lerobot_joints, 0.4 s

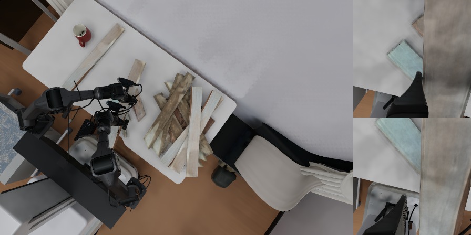R joints 50 120 -73 -2 47 36, 235 -13 142, 0 -1 -100, 31 -95 1, 99. L joints -37 137 -104 2 63 -57, 358 23 134, -3 0 -100, 30 -95 -1, 65. Camera 356 -325 1443, 7 5 -100, 59 -81 0
{"right_j1.pos": 50.4, "right_j2.pos": 120.1, "right_j3.pos": -72.8, "right_j4.pos": -2.2, "right_j5.pos": 46.6, "right_j6.pos": 35.7, "right_grip.pos": 99, "left_j1.pos": -36.6, "left_j2.pos": 136.8, "left_j3.pos": -103.5, "left_j4.pos": 1.7, "left_j5.pos": 62.5, "left_j6.pos": -57.1, "left_grip.pos": 65}

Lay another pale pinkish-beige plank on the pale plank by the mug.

{"right_j1.pos": 48.7, "right_j2.pos": 116.6, "right_j3.pos": -71.2, "right_j4.pos": -2.0, "right_j5.pos": 49.0, "right_j6.pos": 33.5, "right_grip.pos": 100, "left_j1.pos": -35.3, "left_j2.pos": 136.3, "left_j3.pos": -102.3, "left_j4.pos": 1.8, "left_j5.pos": 61.5, "left_j6.pos": -55.5, "left_grip.pos": 25}
